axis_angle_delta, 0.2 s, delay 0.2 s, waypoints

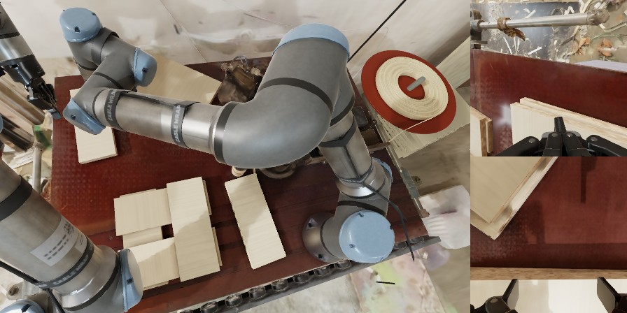R 554 234 69, -1 19 -98, -100 -9 0, 88. L 544 385 85, -58 -10 -81, 81 7 -59, 0. Camera 88 0 747, 31 -18 -93, -23 -97 11

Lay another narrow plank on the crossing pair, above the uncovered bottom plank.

right position: -0.2 0.1 -2.8
left position: 0.0 -0.3 -2.9; rotation: -0.68 -0.08 -0.73 0.9
